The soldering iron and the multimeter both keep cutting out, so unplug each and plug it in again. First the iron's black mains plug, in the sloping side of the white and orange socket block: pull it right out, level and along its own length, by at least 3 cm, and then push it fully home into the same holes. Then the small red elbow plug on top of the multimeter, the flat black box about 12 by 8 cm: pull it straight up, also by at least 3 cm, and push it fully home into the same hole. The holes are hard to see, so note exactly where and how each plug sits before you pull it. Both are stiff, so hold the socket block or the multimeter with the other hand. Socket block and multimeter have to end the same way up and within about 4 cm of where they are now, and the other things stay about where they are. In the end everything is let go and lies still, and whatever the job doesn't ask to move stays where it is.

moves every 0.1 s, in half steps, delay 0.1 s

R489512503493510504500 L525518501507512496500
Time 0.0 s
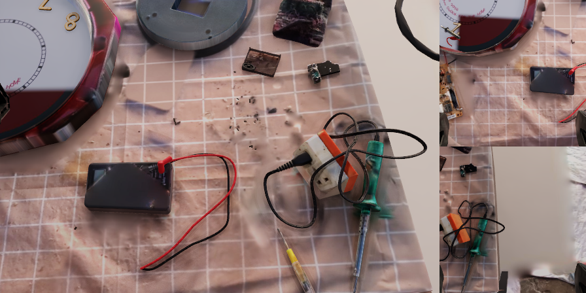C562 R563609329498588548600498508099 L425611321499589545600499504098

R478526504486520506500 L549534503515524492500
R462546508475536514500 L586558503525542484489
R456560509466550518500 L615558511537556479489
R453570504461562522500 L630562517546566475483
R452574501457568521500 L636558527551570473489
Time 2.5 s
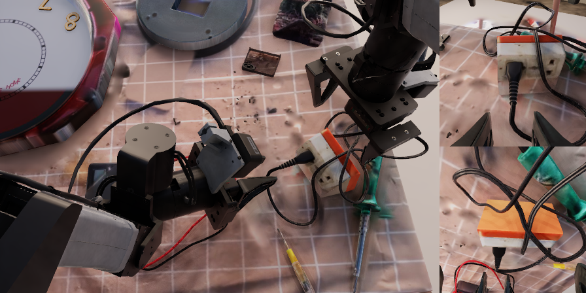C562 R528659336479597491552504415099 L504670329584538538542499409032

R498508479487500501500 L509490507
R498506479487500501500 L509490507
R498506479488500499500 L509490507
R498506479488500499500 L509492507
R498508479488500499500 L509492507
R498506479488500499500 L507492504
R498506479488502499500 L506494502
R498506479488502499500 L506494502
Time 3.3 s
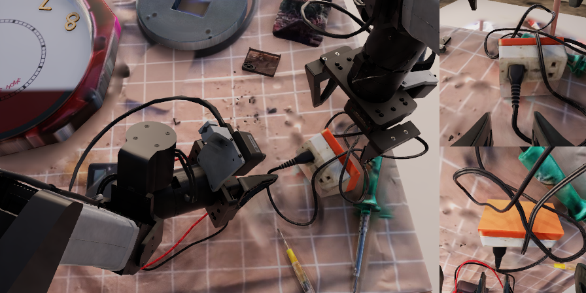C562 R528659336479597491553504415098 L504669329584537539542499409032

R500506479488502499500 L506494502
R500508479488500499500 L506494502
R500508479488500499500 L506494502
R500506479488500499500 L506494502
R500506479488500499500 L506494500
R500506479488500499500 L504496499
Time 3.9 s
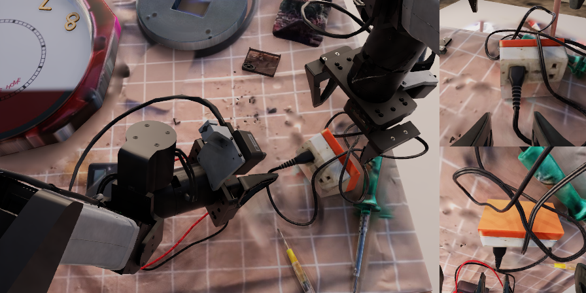C562 R528659336479597491552503415098 L505669330585536539542499409032

R500506479488500499500 L505498497
R500508479488500499500 L503500497
R499506481490500499500 L503500497
R499504483492500500500 L503500497
R498502485494500500500 L503498497
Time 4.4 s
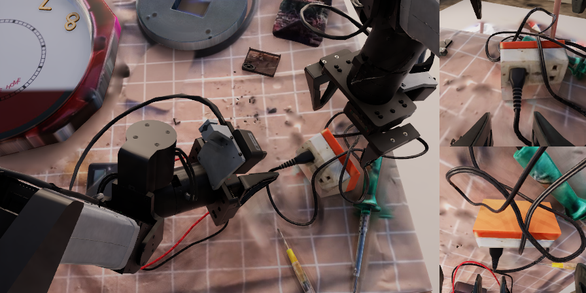C562 R528659336479597489552502415098 L505669330585536539542500409032

R498502485494500500500 L503500497
R500502485494500500500
R500502485494500500500
R500502485494500500500
R500502485494500500500
R500502485494500500500
R499502487494500500500
R498500491
R499500496
hold
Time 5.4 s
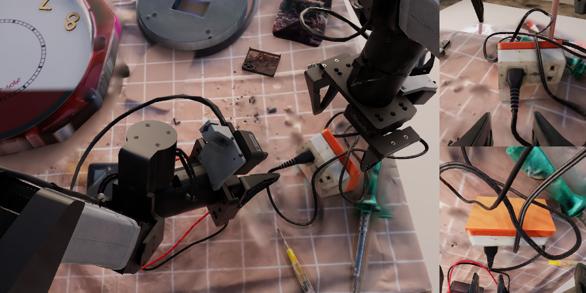C562 R528659334479597487552499415098 L505669330585536538541499409032

hold
hold
R496518499500502500500 L515502504
R497536497500504500500 L530504511499504502500
R492550498 L541508516
R490550506504506501500 L538512521
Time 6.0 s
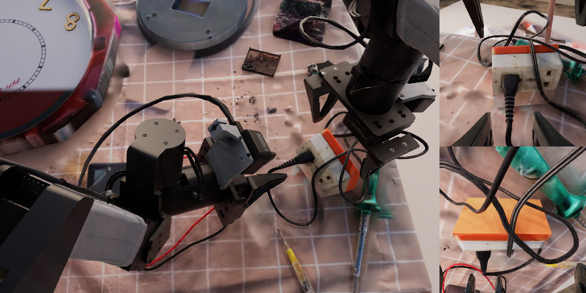C562 R528664331480597483552496415098 L510668330587535535538500407032

R488546513508506502500 L530520519
R487542515508506502500 L526520518497496503500
R487534515508504502500 L519514520
R489528516508502502500 L514508518502494501500
R491518516508502502500 L504506514502494501500
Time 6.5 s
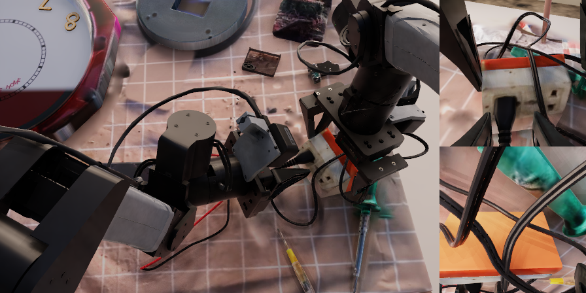C562 R526671330479597484550497414098 L516671332587536533536498407032

R494512515506502502500 L501504511501494502500
R496506513 L497502510501494502500
R497504510 L497500510502494501500
R497504510 L496502507
R497504510 L496504507
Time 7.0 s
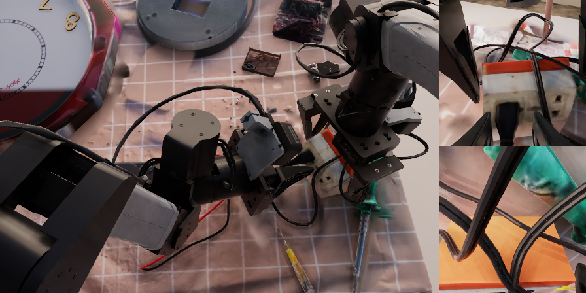C562 R526672331479597485550498413098 L517671333587535534537499407032

R498504508 L494504507
R498502508 L495506505
R498502508 L495504505
R498502508 L495506505
R498502508 L495506505
R498502508 L495506505
R498502508 L495506505
R498502506 L495506505
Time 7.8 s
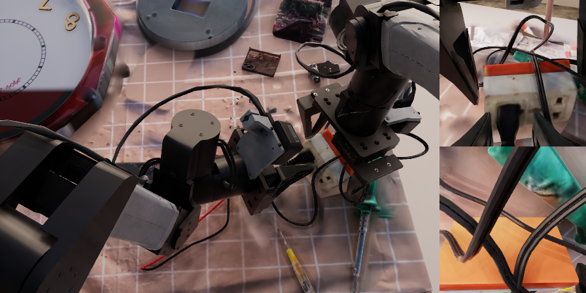C562 R526673332479597486550498413098 L517671333587535534537499407032

L495506505
L495506505
L495506505
L495506505
L495506503
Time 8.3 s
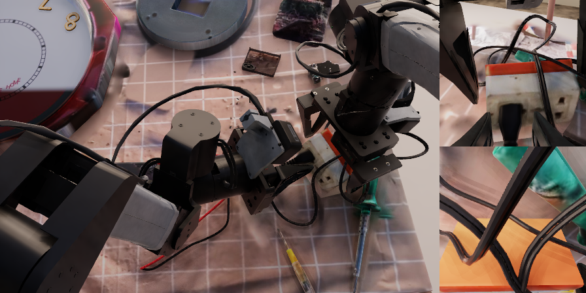C562 R525673332479597487549499413098 L517672334587535535538499407032

L496504501
L498502499
hold
R500500500500500500460 L498502499499500502468
R500500500500500500460 L498502499499500502468
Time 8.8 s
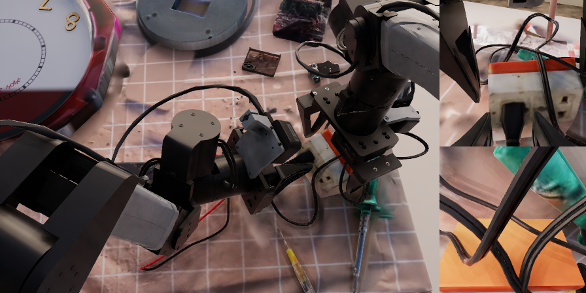C562 R526673332479597486549499413082 L517672334586536536539499408016

R500500500500500500460 L499502498499500502485
R499500502502500501460 L499502498499500502485
R499500502502500501460 L499502498499500502485
hold
hold
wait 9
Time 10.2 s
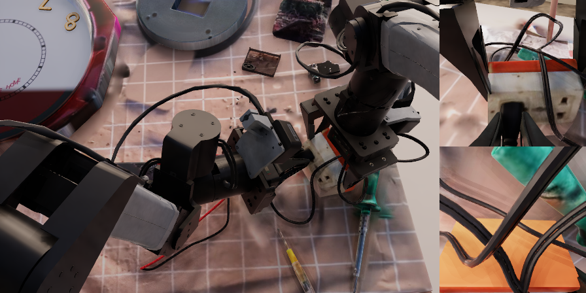C562 R526673332479597487549499413082 L517672334586536536539500408016

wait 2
R514528494494500490490
R531554486489500480490
R555586482484500467490 L497502497
R575616477479502455490 L497500497
R599638480477504440490 L493498496
R624658480477504427490 L490496493500500500490
R642666488479506417490 L481492493
R664676492482508408490 L473490492502498499490
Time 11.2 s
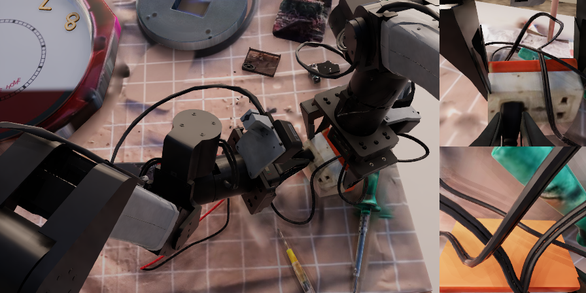C562 R526673332479597486549499413082 L517672334586537536539500408016

R677678499484510402490 L465490490
R692680506488512395490 L457490492504498499490
R692678506490512395490 L452490493504498499490
R500500500500500500490 L500500500500500500490
R500500500500500500490 L500500500
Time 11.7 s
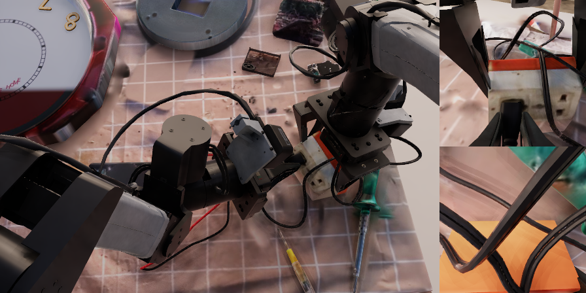C562 R522673331476596484550498413082 L512671332584538539541501409016

R508502500 L503504503
R506498500
R509498498
R508498500 L499500502499500498490
R508498500 L500500500500500500490
R510498501
R510498501
R508498500
R508498500
R508498500
R510498501
R508498500
R508498500
R508498500
R510498501
R510498501
R508498500
R509498498
R509498498
R506498500
R506498500
R506498500
R507498498
R506498500
R505498497
R505498497
R522526494495500488490 L500500500499504496490
R540554490490498476490 L500500500498508493490
R565586489488500461490 L501500498498508493490
R589616487483500448490 L504498495498508493490
R615642488483502435490 L498498491499508496490
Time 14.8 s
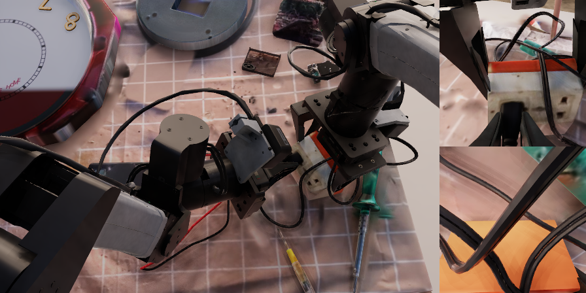C562 R522673331476596483549497413081 L513672333584538538541500409016

R641662492485502421490 L495494488499508496490
R662666499489504412490 L487494486501506496490
R683678505491506400490 L480492484501506496490
R696680513494508395490 L469492485501504498490
R711682519498508389490 L460492487501502498490
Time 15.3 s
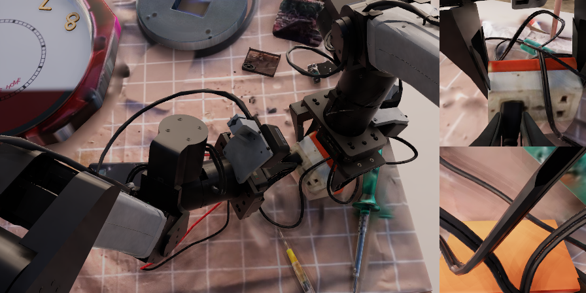C562 R522673331477596482549496413081 L512672333584538538542500409016

R711682519498508389490 L454492485
R711682519498508389490 L449490488502500499490
R694680512495506397490 L463490485502502499490
R676676503491504406490 L473484478507508496490
R641654494490500425490 L478478473510512494490
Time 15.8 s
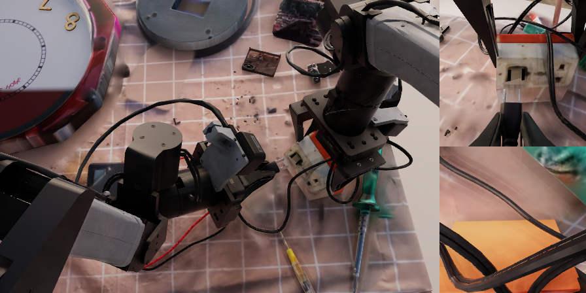C562 R522673331477596482549495413081 L504673329583540538543497410016

R604632483487498440490 L480478474510514494490
R572588487492496460490 L489478487510512494490
R539546488497496481490 L496480499510508494490
R522520494501498490490 L506484510508506494490
R509498496502498499490 L512486518508502494490
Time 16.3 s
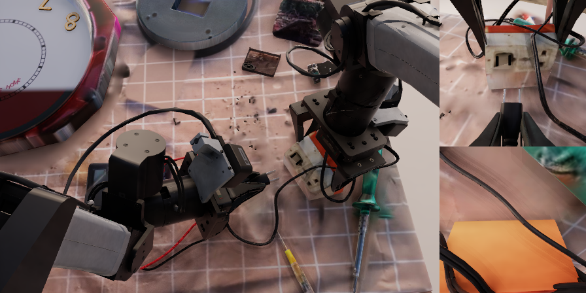C562 R522673331476596483549496413081 L501673326585540535539497408016

R509504496 L510486517508502494490
R509504496 L509484519510502494490
R509504496 L507480519510502494490
R509504496 L507478519510502494490
R509504496 L508480517510502494490
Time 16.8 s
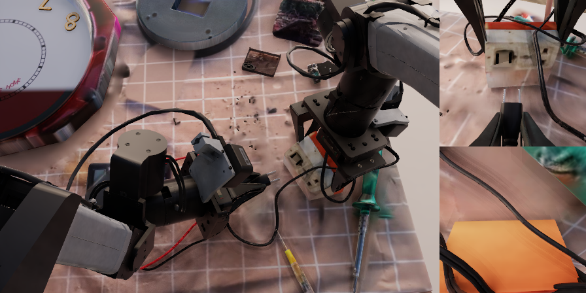C562 R522673331476596483549497413081 L501674326585540534539496408016

R509504496 L506480514510502494490
R509504496 L506482514510502494490
R509504496 L506482516510502494490
R509504498 L506482514510502494490
R509504498 L506482514510502494490
